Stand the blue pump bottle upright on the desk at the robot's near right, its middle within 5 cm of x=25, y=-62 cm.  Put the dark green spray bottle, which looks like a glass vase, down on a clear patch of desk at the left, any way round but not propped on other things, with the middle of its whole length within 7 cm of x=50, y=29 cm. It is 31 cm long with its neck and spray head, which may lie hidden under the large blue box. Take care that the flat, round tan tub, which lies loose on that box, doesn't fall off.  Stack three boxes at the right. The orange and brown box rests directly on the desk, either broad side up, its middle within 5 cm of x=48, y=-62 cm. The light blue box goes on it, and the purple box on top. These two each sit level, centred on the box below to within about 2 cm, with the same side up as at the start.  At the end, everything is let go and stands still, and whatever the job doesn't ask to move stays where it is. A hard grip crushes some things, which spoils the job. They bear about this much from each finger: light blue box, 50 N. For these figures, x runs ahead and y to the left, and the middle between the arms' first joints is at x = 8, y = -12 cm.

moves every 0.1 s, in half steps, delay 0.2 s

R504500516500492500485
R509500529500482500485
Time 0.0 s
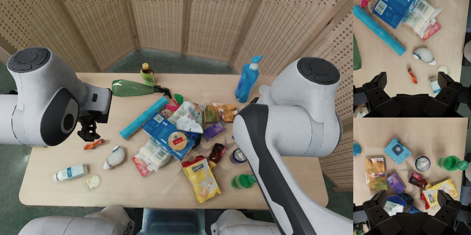C568 R562655299501600501497501400085e556570182 L436654304500600500496500400085e430571185

R517500552500472500488
R521500564498466501500
R521498573498464501500
R521498573498464501500
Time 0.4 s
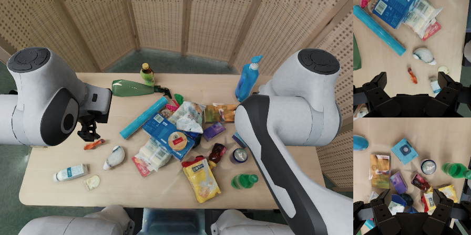C568 R564655308501600501516501401070e558567190 L436654304500600500496500400085e430571185

R520498571500462500500
R521498568500462500500
R521498568499462498500
R522500570499462498500
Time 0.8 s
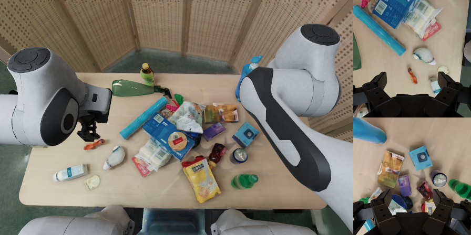C568 R569655323501600501544501410070e560563206 L436654304500600500496500400085e430571185

R522500570500464500500
R522500570498464501500
R512498539498480501500
R509498541498480501500
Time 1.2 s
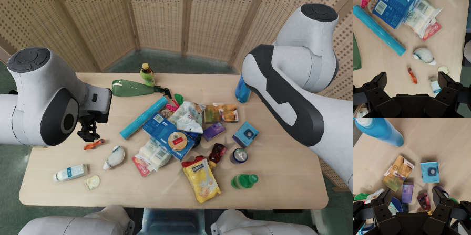C568 R574655337501600501567500426070e561562219 L436654304500600500496500400085e430571185

R513496550500466500500
R513498545498478501500
R514504547496480502500
R512498552499468503500
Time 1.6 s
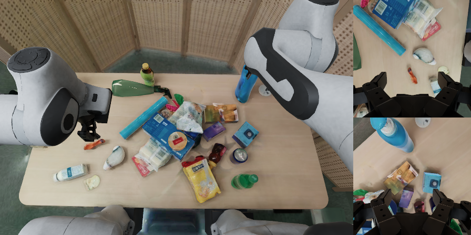C568 R576655346501600501578500438070e561563229 L436654304500600500496500400085e430571185

R512496543501480502500
R515504544498482501500
R514500551500474500500
R518496563500476500500
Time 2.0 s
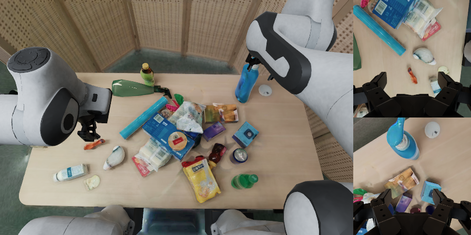C568 R579655355500600501588500453070e560566240 L436654304500600500496500400085e430571185

R518506558498476501500
R514504551498474501500
R514502547498478501500
R508502527498488501500
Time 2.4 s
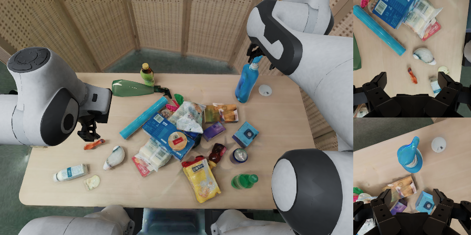C568 R582655367501600501596500471070e560569250 L436654304500600500496500400085e430571185

R504504520498486501500
R503504519500482500500
R506506524500484500500
R506510519498486501500
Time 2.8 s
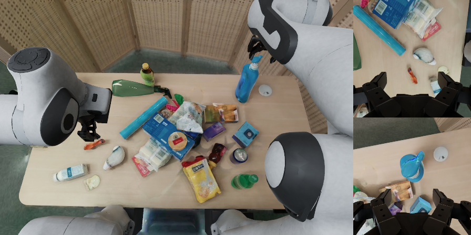C568 R584656372501600501599499483070e560572256 L436654304500600500496500400085e430571185

R503504514499490503500
R501506511501492502500
R502508508500492500500
R500514509500494500500
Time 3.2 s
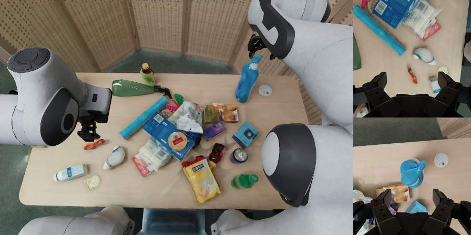C568 R585657375500600500600500491070e561574259 L436654304500600500496500400085e430571185

R503514510500494500500
R502508508
hold
hold
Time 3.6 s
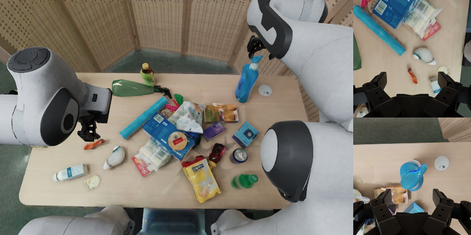C568 R585659377500600500600500495070e561575261 L436654304500600500496500400085e430571185

hold
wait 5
R499510498500506500500
R497520495500512500500
R497538495500510500500
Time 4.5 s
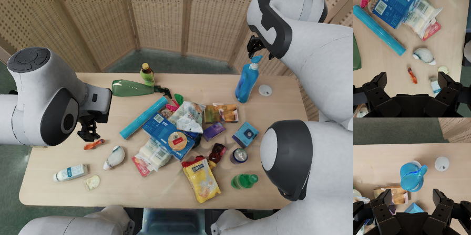C568 R585660377500600500600500493070e561575261 L436654304500600500496500400085e430571185

R498548496500506500500
R500532500
R501526502
R500522500
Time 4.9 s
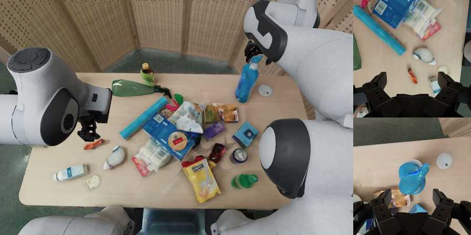C568 R585668376500600500599500488070e561576262 L436654304500600500496500400085e430571185

R499532498
R500526500
R498516501
R500512500
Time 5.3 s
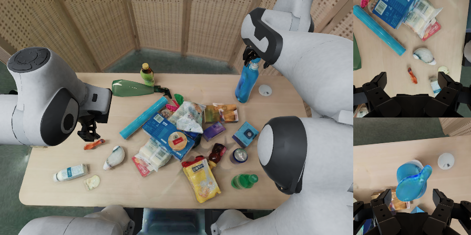C568 R585673376500600500599500488070e561577263 L436654304500600500496500400085e430571185

R500516500
R500518500
R500514500
R500510500
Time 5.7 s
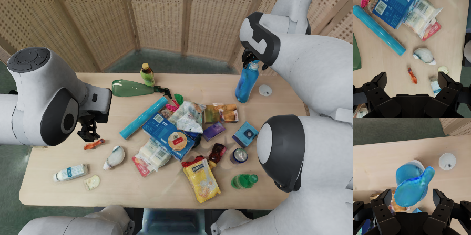C568 R585676376500600500599500488070e561577264 L436654304500600500496500400085e430571185

R500506500502500499460
R500502500502500499460
R499500498500500500460
R501498497500500500460
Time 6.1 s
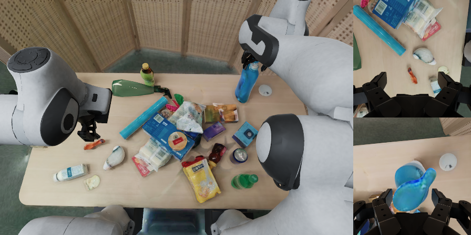C568 R585677376500600500599500488057e561578265 L436654304500600500496500400085e430571185

R499496498500500500460
R499498498500500500460
R499498498500500500460
R499498498500500500460
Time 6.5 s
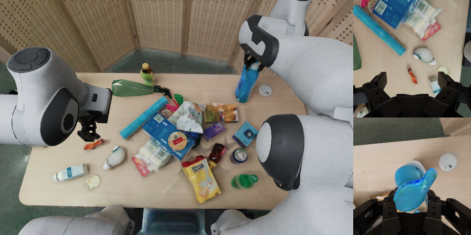C568 R585677376500600500599500488041e561578265 L436654304500600500496500400085e430571185

hold
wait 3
R500476500500504500490
R501452497500508500490
R523434467500516500490
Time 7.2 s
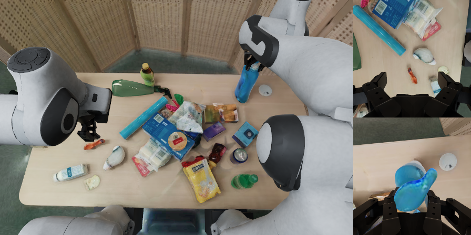C568 R585677376500600500599500487040e561576263 L436654304500600500496500400085e430571185

R545432437499526498464
R555456425499522498466
R543476436501512497466
R532488451502510499466
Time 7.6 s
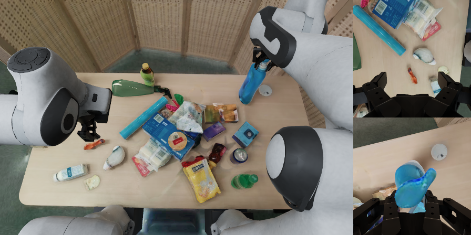C568 R592664365500600499596500472034e562572255 L436654304500600500496500400085e430571185

R523490467502506499490
R532484462502508499490
R534482454502512499490
R543484440501514497490
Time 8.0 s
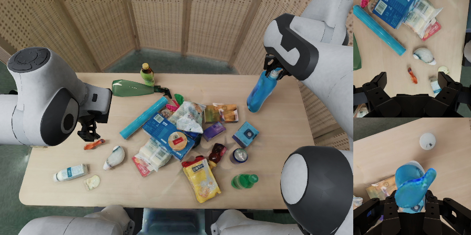C568 R597663356499600500594501466034e563567245 L436654304500600500496500400085e430571185

R532486458501508497490
R527488465502508499490
R528488460502512499490
R541484441502514499490
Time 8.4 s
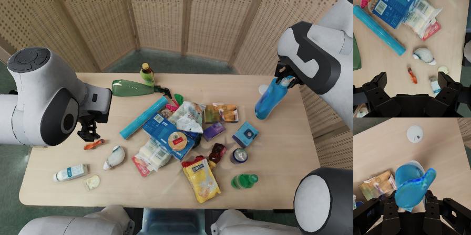C568 R603661346500600500591500458034e564565236 L436654304500600500496500400085e430571185

R533484455502510499490
R522488461502510499490
R521494455499512498490
R533490434499514498490
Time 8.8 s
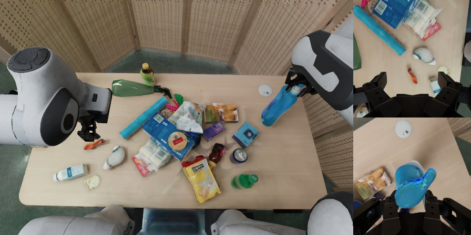C568 R609659336499600500587501450034e565563228 L436654304500600500496500400085e430571185

R529488453502510499490
R518492458502510499490
R515498453501512497490
R525498432501514497490
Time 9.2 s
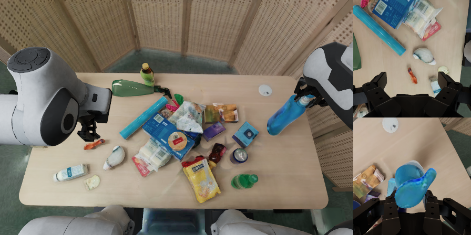C568 R614658325499600500582501442034e565562219 L436654304500600500496500400085e430571185

R521494450502508499490
R513496457502508499490
R508502452501512497490
R514504429501516497490
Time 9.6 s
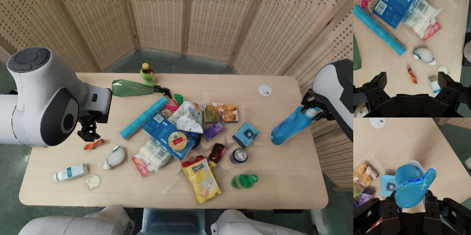C568 R617659313499600500577501436034e564563210 L436654304500600500496500400085e430571185

R513498448501510497490
R508500457502508499490
R506504453501512497490
R509506429501514497490
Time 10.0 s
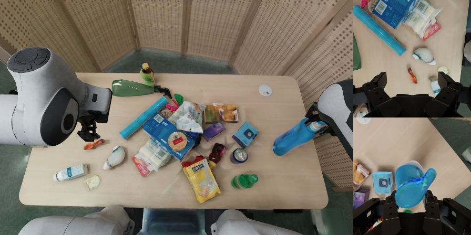C568 R618660301499600500570500429034e561564200 L436654304500600500496500400085e430571185

R508500448501508497490
R507500458502508499490
R508504452500510500490
R511508428501512497490
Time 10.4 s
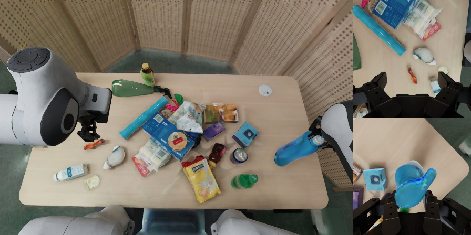C568 R619662290500600500564500423034e557566191 L436654304500600500496500400085e430571185

R510502447501506497490
R507504458501506497490
R507508462500510500490
R510512451499510498490
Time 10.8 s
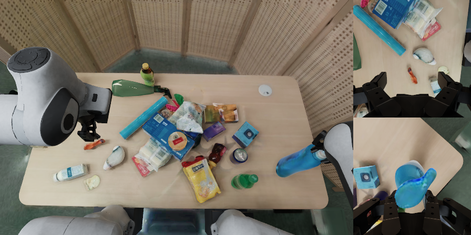C568 R620665278500600500559500419034e553569183 L436654304500600500496500400085e430571185

R509506459501508497490
R506500474501506497490
R507504483502504499490
R507506487502504499490
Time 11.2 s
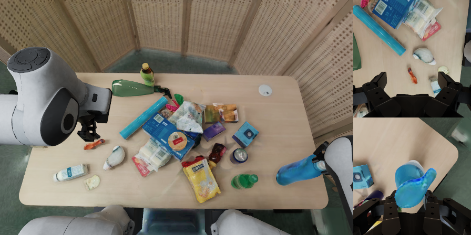C568 R620668269500600500554500416034e549571180 L436654304500600500496500400085e430571185

R509508491
R507504492501504497490
R507504492
R507504492501504497490
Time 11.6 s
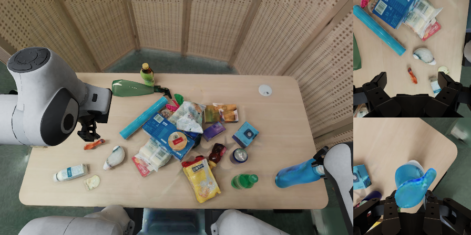C568 R621670267499600500551500414034e548572178 L436654304500600500496500400085e430571185

R507504492
R507500496
R506496499
R508492502
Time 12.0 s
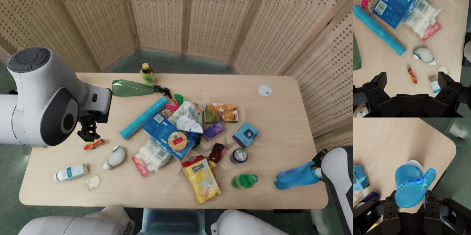C568 R620672265500600500550500413034e547572178 L436654304500600500496500400085e430571185

R507492501
R507492501
R507492501
R505496502
hold
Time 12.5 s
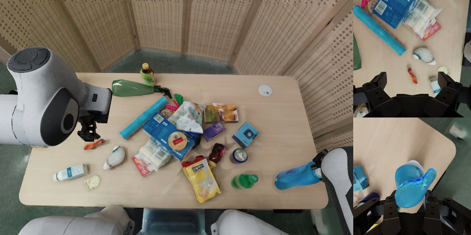C568 R621672265500600500550500413034e547572178 L436654304500600500496500400085e430571185

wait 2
R502508499
R502516499
R501520502
R499514503
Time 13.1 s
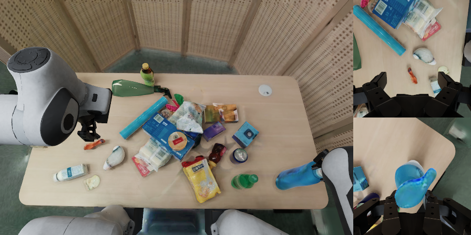C568 R621673265500600500550500413034e547572178 L436654304500600500496500400085e430571185

R501510502
R500512500
R500516500
R498516501
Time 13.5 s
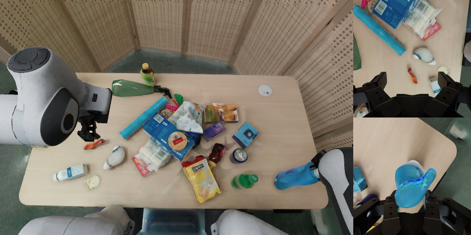C568 R622675265500600500550500413034e548571179 L436654304500600500496500400085e430571185

R497516499
R496514497
R496514497
R496514497
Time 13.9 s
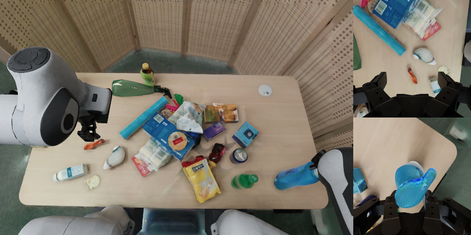C568 R622675265501600501550500413034e549571180 L436654304500600500496500400085e430571185

R496514497
R496514497
R495514498
R495514498
R495514498498500501540
R495514498498500501540
R495514498498500501540
R496510497500500500537
R498506496500502500528
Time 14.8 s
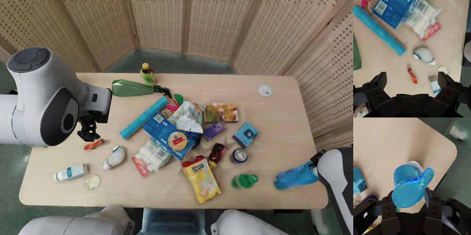C568 R622676265501600500550500413052e549571180 L436654304500600500496500400085e430571185

R500500500500502500519
R498500501500500500509
hold
hold
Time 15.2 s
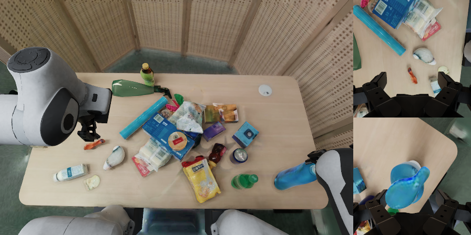C568 R622677265501600500550500413080e548571180 L436654304500600500496500400085e430571185

hold
R498474501
R496450505
R483418511499504507470
R470412516499508514470
R450444520499508514474
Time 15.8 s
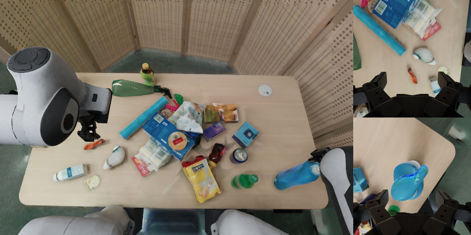C568 R620668266500600500548500413076e547573177 L436654304500600500496500400085e430571185

R436480521499506512483
R427506521499506510493
R454500516499506507500
R456498519500506509500
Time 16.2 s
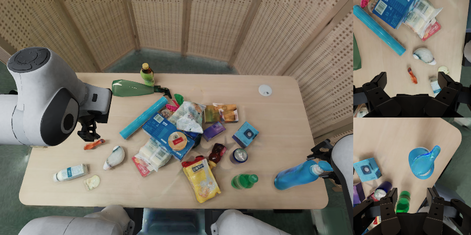C568 R608661270490600499544504410050e547574174 L436654304500600500496500400085e430571185

R447508524499508512500
R431512533498508513500
R456508524499506507500
R465512528500506509500
